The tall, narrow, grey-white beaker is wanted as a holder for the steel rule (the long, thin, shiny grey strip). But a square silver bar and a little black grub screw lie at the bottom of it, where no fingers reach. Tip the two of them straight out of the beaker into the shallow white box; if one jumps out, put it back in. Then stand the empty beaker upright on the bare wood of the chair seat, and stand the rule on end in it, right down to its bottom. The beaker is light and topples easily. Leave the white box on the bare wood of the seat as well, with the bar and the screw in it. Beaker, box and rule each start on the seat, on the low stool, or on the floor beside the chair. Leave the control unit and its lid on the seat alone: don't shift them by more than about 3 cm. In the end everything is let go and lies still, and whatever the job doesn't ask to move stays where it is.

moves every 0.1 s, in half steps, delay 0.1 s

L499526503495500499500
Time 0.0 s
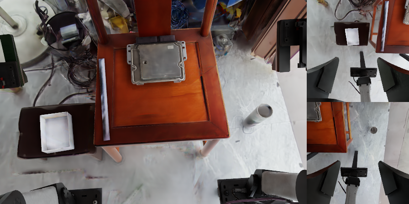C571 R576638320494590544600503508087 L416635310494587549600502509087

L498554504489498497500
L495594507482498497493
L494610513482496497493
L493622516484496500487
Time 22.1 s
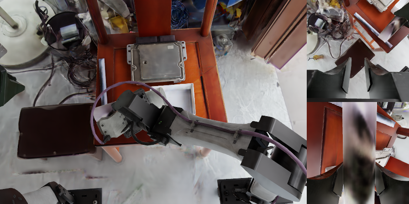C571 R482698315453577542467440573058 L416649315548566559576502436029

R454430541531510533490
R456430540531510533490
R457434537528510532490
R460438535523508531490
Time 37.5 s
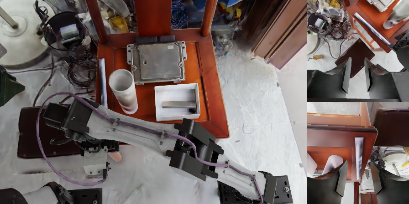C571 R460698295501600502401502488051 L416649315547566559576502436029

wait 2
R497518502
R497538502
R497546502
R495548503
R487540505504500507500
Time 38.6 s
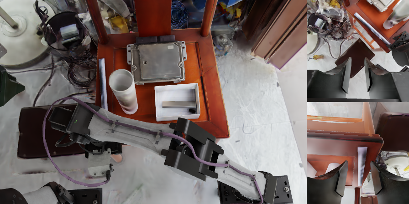C571 R461706295503600501401503488051 L416649315547566559576502436029

R490538506503502505495
R490540506503502505495
R490540506
R490532506503502505492
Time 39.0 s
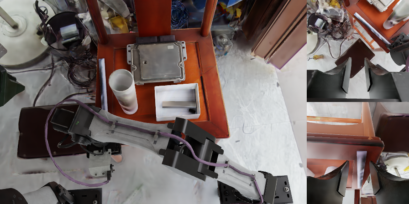C571 R461710295503600501401503488045 L416649315547566559576502436029

R490526506502502503493
R490518506502502503490
R491514505502500503494
R491512505502500503476
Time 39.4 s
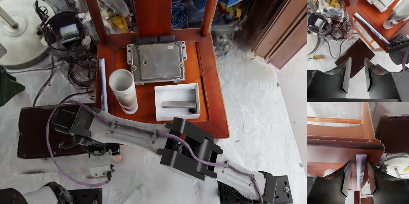C571 R461711295503600501401503487034 L416649315547566559576502436029

R493510504502502503479
R495510503504502502474
R497508502503502501481
R498508504503502501481
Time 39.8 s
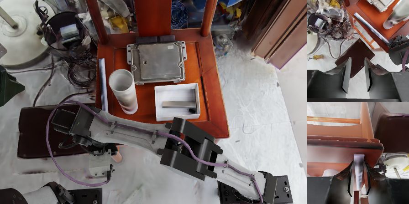C571 R460711295502600502401502487020 L416649315547566559576502436029

R499508505503502501482
R499506505
R499506505
R499490505
R498474504
R498452504
R499430503
R504418502
R512416500
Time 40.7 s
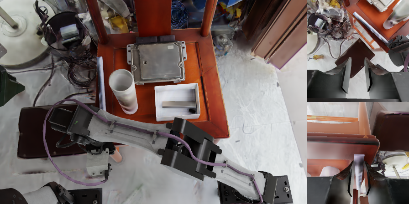C571 R458706296499600502401500487020 L416649315547566559576502436029

R517436497
R521456497
R520470495
R517472497
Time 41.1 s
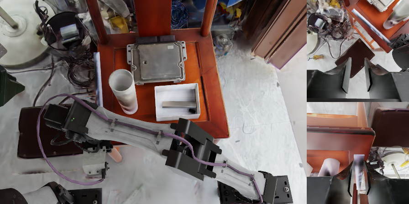C571 R458702296500600502401500487020 L416649315547566559576502436029

R513472499
R512472500
R509474499
R504478500
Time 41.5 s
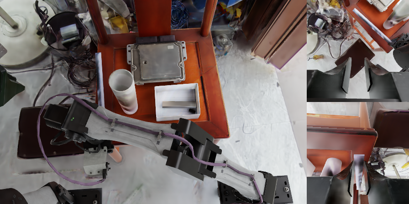C571 R460701296502600501401502487020 L416649315547566559576502436029

R503482501
R501484502
R499488503
R499488503
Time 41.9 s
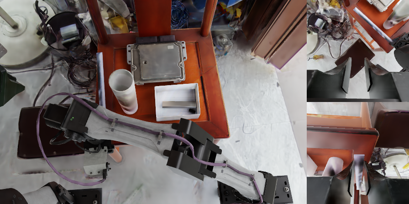C571 R460700295503600501401503488020 L416649315547566559577502436029

R499488503
R498488501
R498488501
R499488503
R499490503
R499490503
R498496501
hold
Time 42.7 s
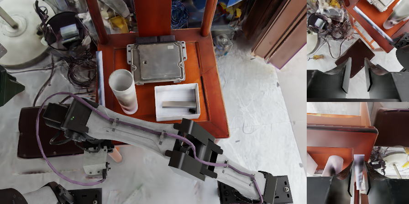C571 R460698296501600502401502488020 L416649315547566559577502436029

R500504500
R500506500
R500506500
R500506500
R500506500
R500506500
R500504500
R500504500
R487478494496502509490
R476454486492504518490
R460408475488508535490
R442362464484512551490
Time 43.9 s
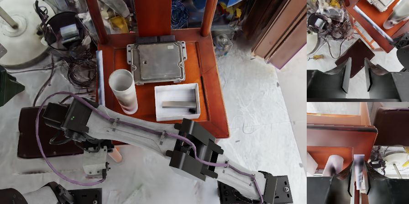C571 R459697295500600501401500489020 L416649315547566559577502436029

R435318464477516564490
R434298467471518573490
R447298477465524574490
R462310483458526571490
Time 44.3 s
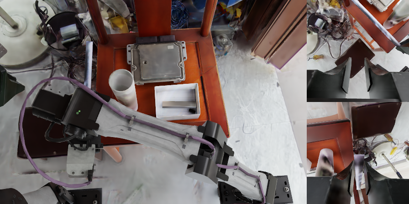C571 R451670291468595494405468499020 L416649315547566559577502436029

R475316505455532570490
R480312517454534571490
R488304523453536574490
R494292525452536577490
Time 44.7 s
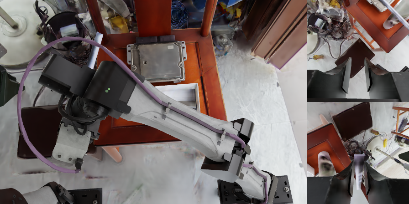C571 R453647295443581487419448528020 L416649315547566559577502436029

R509290527452536577490
R518286531452536577490
R526288533452534577490
R534292534451534575490
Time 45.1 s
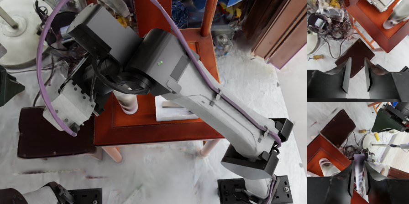C571 R460623303420559490447439559020 L416649315547566559577502436029

R536300534453532574490
R543304533452532572490
R546314531454530571490
R548326530453530569490
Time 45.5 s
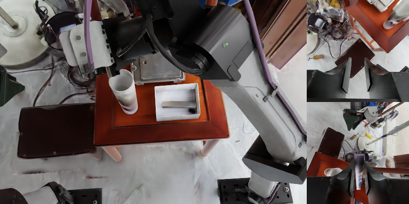C571 R470600311406534502483448584020 L416649315547566559577502436029

R543346526451528566490
R539362523449526563490
R526394517448524558490
R518418515449522551490
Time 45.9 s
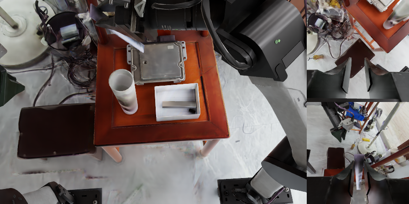C571 R478586315402515515511475596020 L416649315547566559577502436029

R505440509458518543490
R499444510469514539490
R496446509486510531490
R495442507501504525490
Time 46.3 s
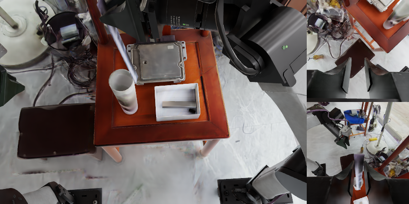C571 R480586316403511522523503597020 L416649315547566559577502436029

R496438505511502523490
R497440502515500521490
R497442502517498520490
R497444502517498518490
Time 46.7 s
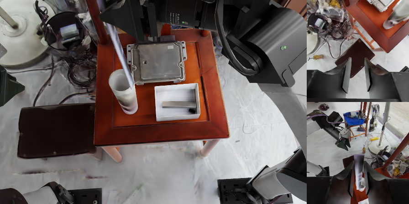C571 R480585316403509524525506597020 L416649315547566559577502436029

R497450499516498516490
R498456501515498514490
R500462500514498513490
R500470500511498510490
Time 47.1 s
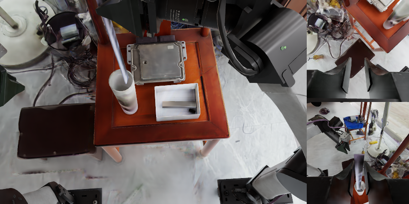C571 R479581317403503524525502597020 L416649315547566559577502436029

R501482497506498506490
R500492496
R500500496
R498504497
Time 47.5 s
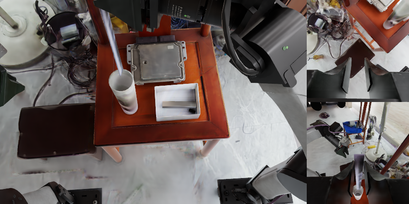C571 R479578317403500524524500597020 L416649315547566559577502436029

R499504498
hold
hold
hold
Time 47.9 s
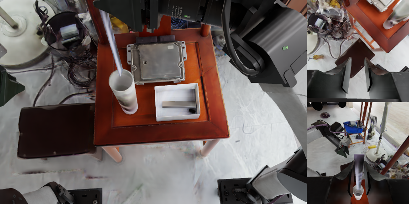C571 R479578317403500524524500597020 L416649315547566559577502436029

hold
R497502502504502502490
R494502506509502507490
R490514506509502507490
R487522505509502507490
R488530503507502505490
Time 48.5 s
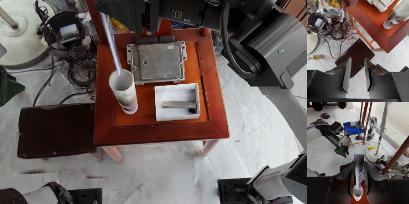C571 R479581317403498524524499597020 L416649315547566559577502436029

R490534503506502503490
R491534501507500505490
R493536500507500505490
R493540500507500505490
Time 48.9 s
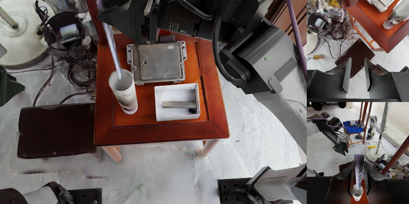C571 R479589317403498524524499597020 L416649315547566559577502436029

R494542501507502505490
R494544501507502505490
R494546501507502505490
R493548500507502505490
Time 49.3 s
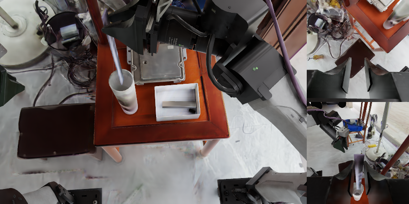C571 R479598317403498524524499597020 L416649315547566559577502436029

R493550500507500505490
R493554500507500505490
R493556500509502507490
R493560500509502507490
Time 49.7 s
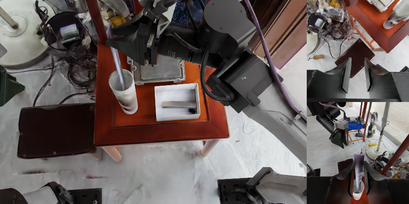C571 R479609317403498524524499597020 L416649315547566559577502436029

R494562501509502507490
R493562500509502507490
R493564500509502507490
R495568499509500507490
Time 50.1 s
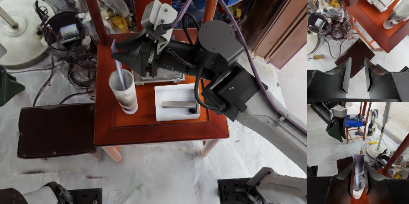C571 R478623318403498524524499597020 L416649315547566559577502436029

R495570499507502505490
R495566499505500504490
R493562500
R491552501504500502490
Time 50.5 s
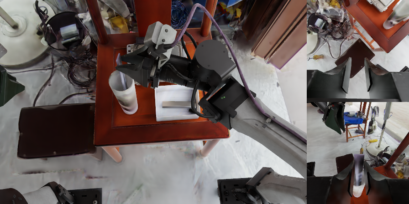C571 R479634317403497523524498597020 L416649315547566559577502436029

R490550503
R489560504495502496490
R489576504490502492490
R489572504489502490490
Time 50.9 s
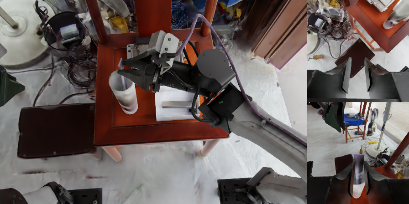C571 R479637316403495523524497597020 L416649315547566559577502436029

R489560504492500491490
R489542504493500492490
R489538504494500494490
R489536504494502494490
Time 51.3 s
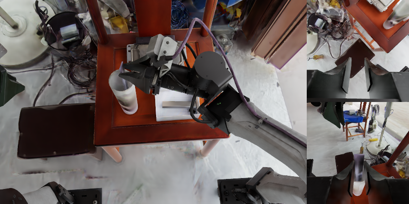C571 R479640316403497523524498597020 L416649315547566559577502436029

R489536504494502494490
R490534503494500494490
R495524503
R499512503
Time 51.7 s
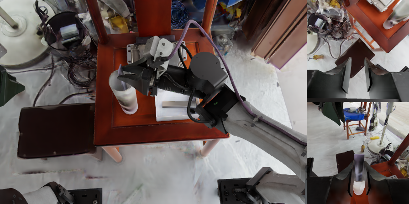C571 R478644317403500523523500597020 L416649315547566559577502436029

hold
hold
hold
hold
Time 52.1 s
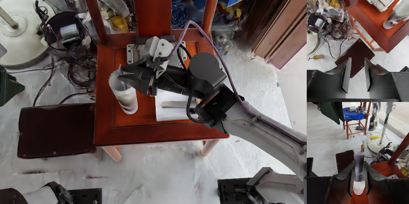C571 R478644317403499523523500597020 L416649315547566559577502436029

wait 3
R501502502500502500536
R501502502500502500536
R500500500499500498531
hold
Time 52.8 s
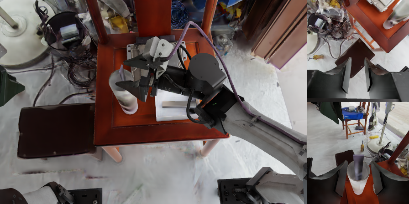C571 R478645317403500524524501597055 L416649315547566559577502436029

R499496498
R499494498
R523482491
R545468485
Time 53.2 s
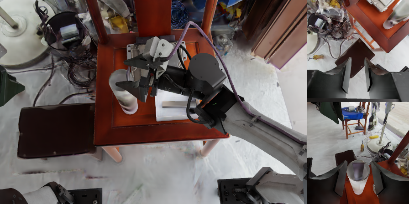C571 R478645317403500524524501597055 L416649315547566559577502436029

R568454478
R586446473
R586462468497500495500
R578484466488500488500
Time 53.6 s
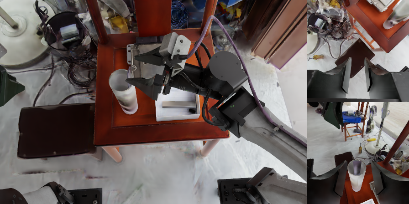C571 R489633315404495527527497596055 L416649315547566559577502436029

R562518468476512475500
R554540473467524464500
R554554478461536453500
R560554483460546447500
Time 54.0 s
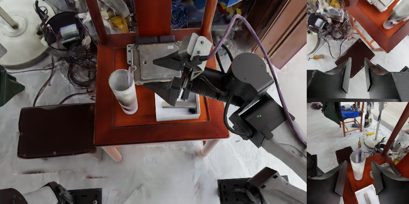C571 R497634311406509534535504594055 L416649315547566559577502436029

R569562483458552441500
R579572484456556437500
R587576482458558436500
R591574481461558437500
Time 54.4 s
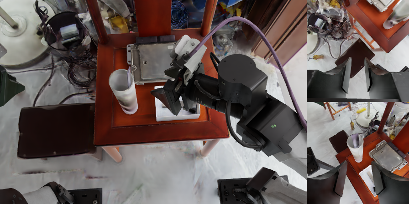C571 R503640308422539549555507583055 L416649315547566559577502436029

R581568485464552447500
R574562487468544454500
R558544492478532466500
R542524492486522480500
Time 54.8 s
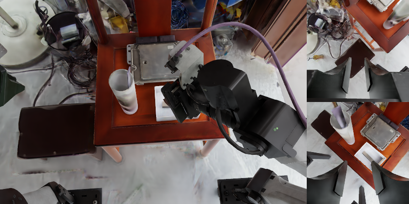C571 R511648306443561555571503570055 L416649315547566559577502436029

R527508495492514491500
R519502496494510494500
R512498497496506498500
R510496497496506498500
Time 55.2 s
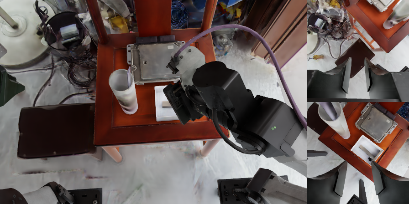C571 R513649305448565556575501567055 L416649315547566559577502436029

R505496497
R503498498
hold
R502504499
